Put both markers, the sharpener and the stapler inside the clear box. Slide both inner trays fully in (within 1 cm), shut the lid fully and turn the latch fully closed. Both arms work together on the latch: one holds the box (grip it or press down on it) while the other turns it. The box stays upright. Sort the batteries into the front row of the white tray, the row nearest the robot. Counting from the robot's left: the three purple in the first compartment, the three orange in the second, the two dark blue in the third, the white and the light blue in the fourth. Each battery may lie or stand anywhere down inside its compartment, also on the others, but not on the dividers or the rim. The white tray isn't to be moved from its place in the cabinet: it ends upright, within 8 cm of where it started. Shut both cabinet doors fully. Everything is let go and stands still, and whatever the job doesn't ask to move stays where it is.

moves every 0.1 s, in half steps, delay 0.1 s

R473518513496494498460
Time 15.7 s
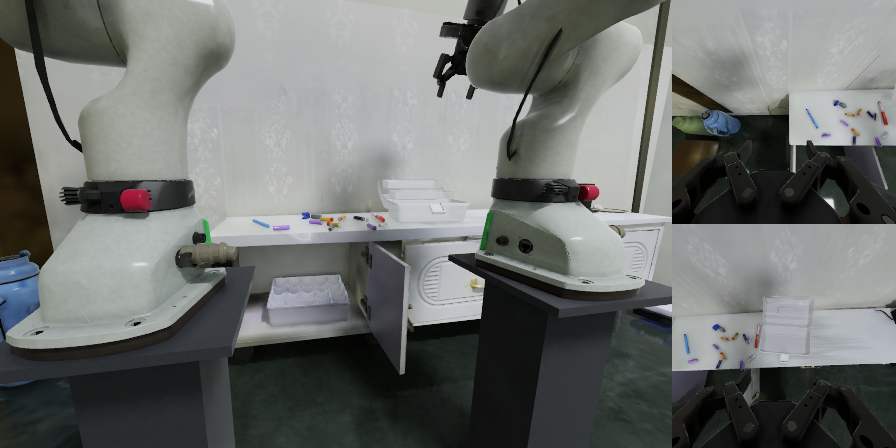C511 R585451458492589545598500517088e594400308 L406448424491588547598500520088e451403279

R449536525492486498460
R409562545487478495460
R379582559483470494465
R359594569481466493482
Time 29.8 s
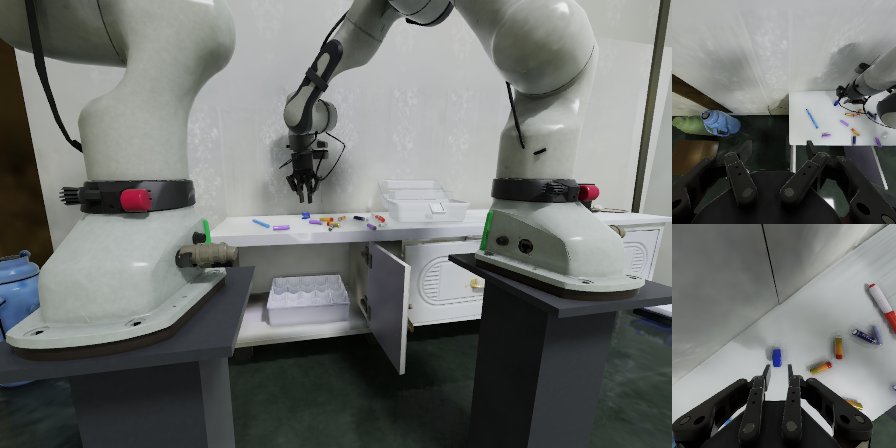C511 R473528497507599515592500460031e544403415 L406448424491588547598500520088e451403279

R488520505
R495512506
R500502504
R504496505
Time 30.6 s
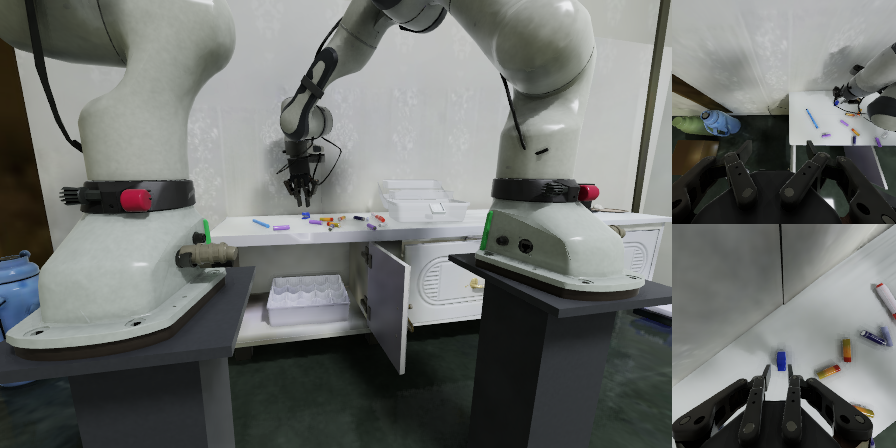C511 R471531499508598516592499460031e541406415 L406448424491588547598500520087e451403279

R503496495
R503496495
R503496495
R503496495
R505518498499496502505
R508540502499494502505
R506552505499494502505
R503560508499494502500
R498560512499494502500
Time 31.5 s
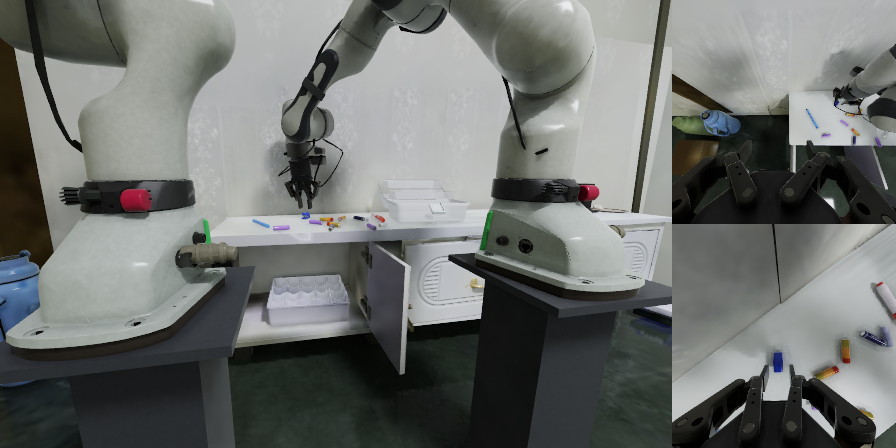C511 R473535498509598515592498461036e541406416 L406448424491588547598500520088e451403279

R495554513501494503500
R492540516500494504500
R490528515502496505500
R488518514
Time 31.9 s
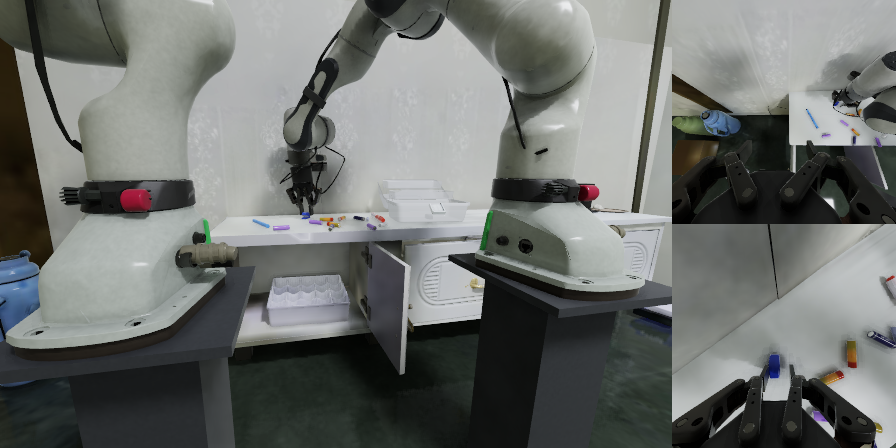C511 R474540498509598515592497461036e540408417 L406448424491588547598500520088e451403279

R488516514
R489516512
R489516512
R490516511
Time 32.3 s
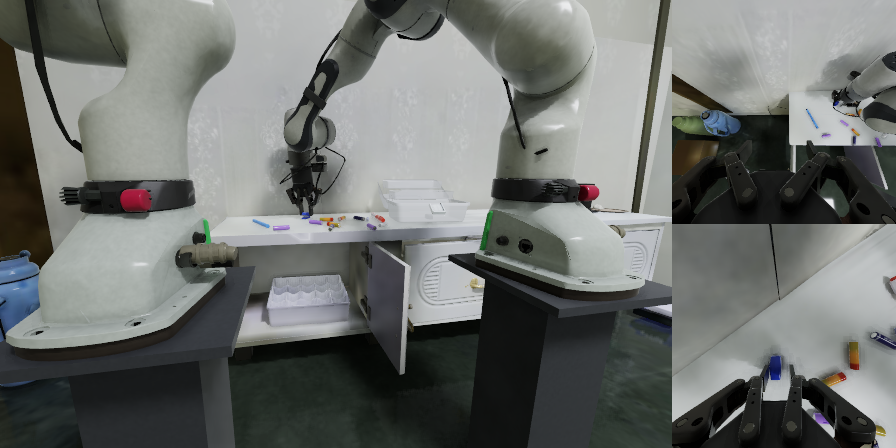C511 R473540499508598516592499462036e540409418 L406448424491588547598500520088e451403279

R492512507
R493508505
R494502503
R495498502
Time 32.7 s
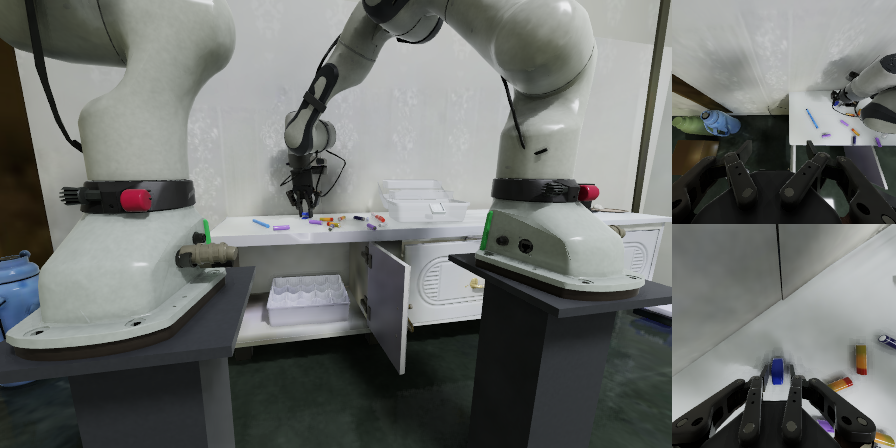C511 R473542500507598516593499463036e539410418 L406448424491588547598500520088e451403279

hold
hold
R502500496
R505500496
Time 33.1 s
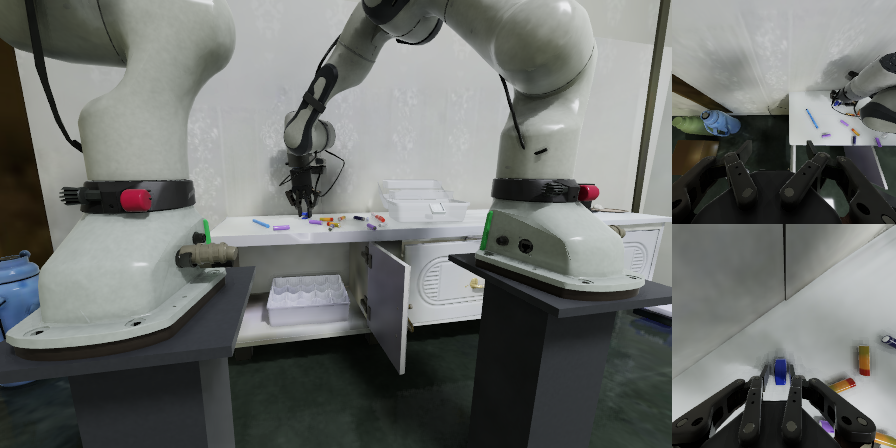C511 R472542500507598516593500463036e539411419 L406448424491588547598500520088e451403279

R505500496
R505500496
R503500495
R503500495
R503500495498500499464
R502500496498500499464
R502498496498500499465
R501498498500500500481
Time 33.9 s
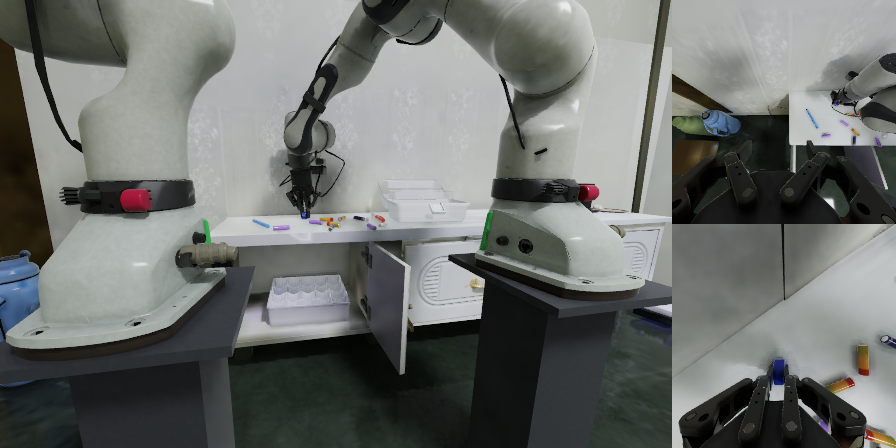C511 R472542500507598516593499463017e539410419 L406448424491588547598500520088e451403279

R509466491499500502483
R515434483499498502483
R555404468495492509483
R595382452495488513490
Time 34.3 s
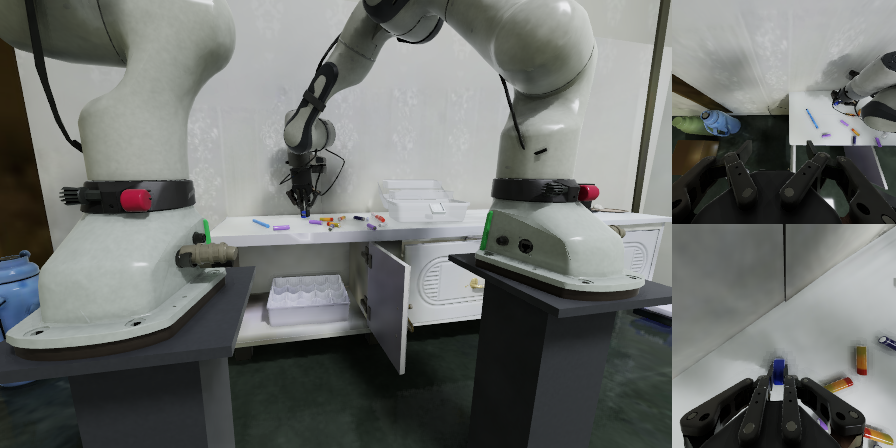C511 R472538500506599516594500465017e543406417 L406448424491588547598500520088e451403279

R640388437495484518490
R671402431498482521490
R687428426501482523490
R691448423506482523490
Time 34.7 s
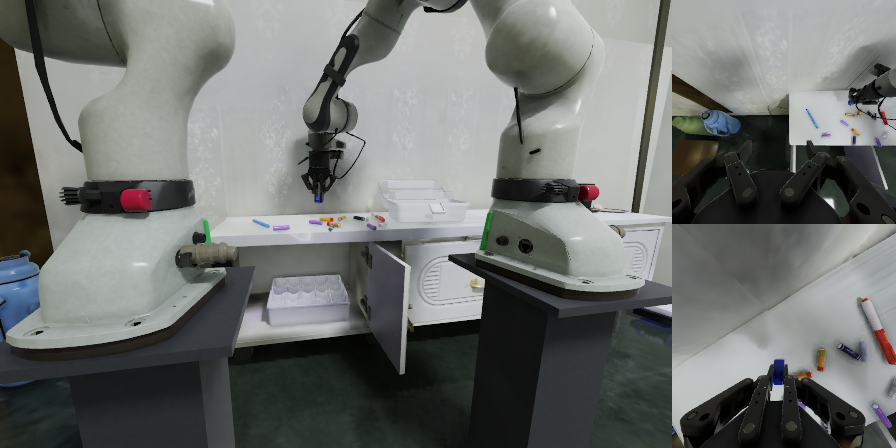C511 R492524495494599512596509473017e557392411 L406448424491588547598500520087e451403279

R690466425513484518490
R687476430519486515490
R677482436525488508490
R672482442529490504490
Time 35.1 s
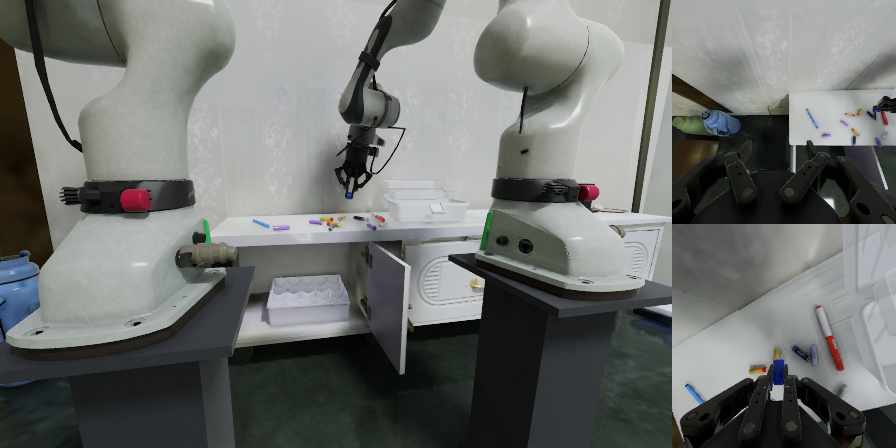C511 R519523488483597517597520483017e571382402 L406448424491588547598500520087e451403279

R656480450530492498490
R642476456531494493490
R630468461529496488490
R623460467528496485490
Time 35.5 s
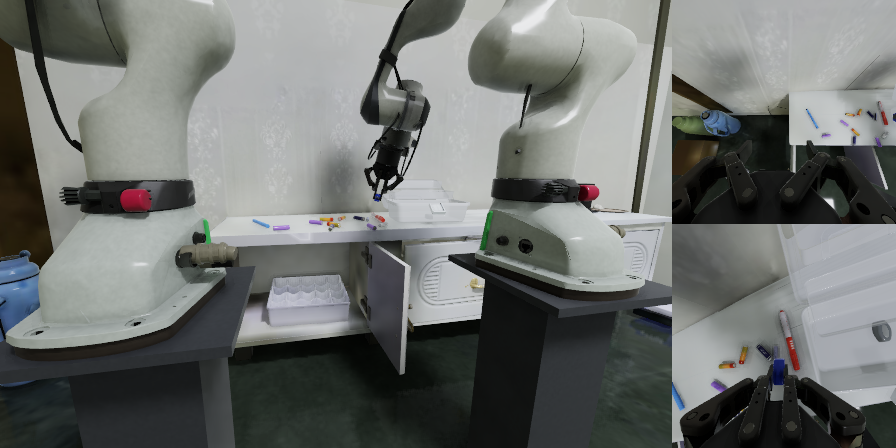C511 R541523482483594529597521490017e576378393 L406448424491588547598500520087e451403279

R633452470528496481490
R645446472528496476490
R655452483524494476490
R658460491519492476490
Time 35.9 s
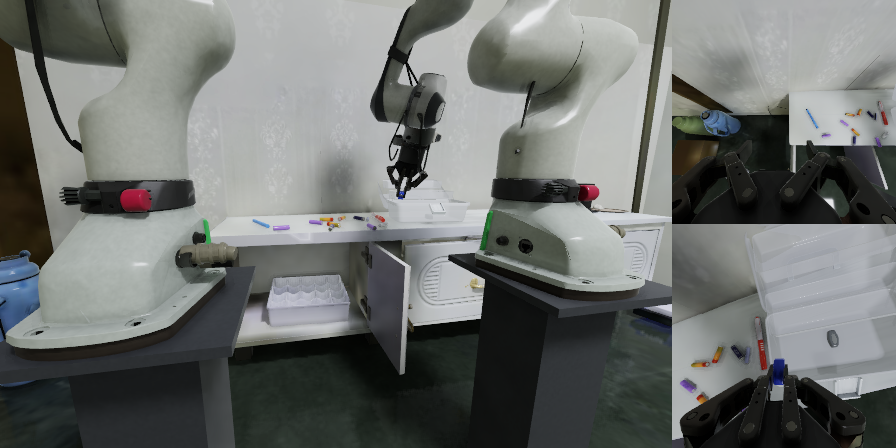C511 R562519479492592539599510495017e578376387 L406448424491588547598500520087e451403279

R647484511510490480490
R636506525504488484490
R617538544498486490490
R600568568494484495490
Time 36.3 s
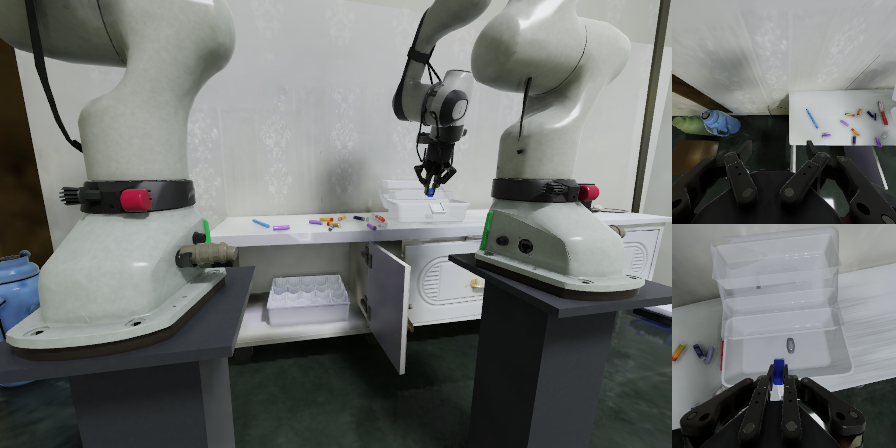C511 R584519480498592540600501502017e582376388 L406448424491588547598500520087e451403279

R576588580493488496490e492552647
R570604583491492495490
R555602569492498494490
R538590553492500494490
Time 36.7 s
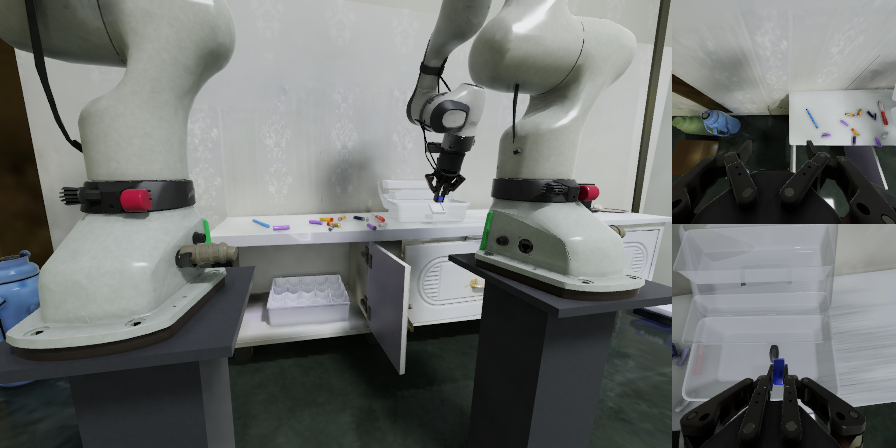C511 R593529489496593537600501509017e582381401 L406448424491588547598500520087e451403279

R522566541496502495490
R515546532
R513522523
R513508518
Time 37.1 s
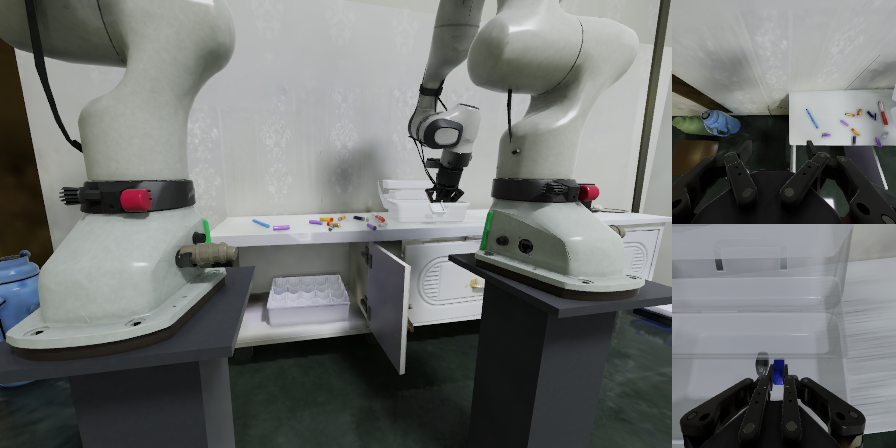C511 R594539492496594535600500510017e581387413 L406448424491588547598500520087e451403279

R512500511
R513498509
R513498505
R513498505
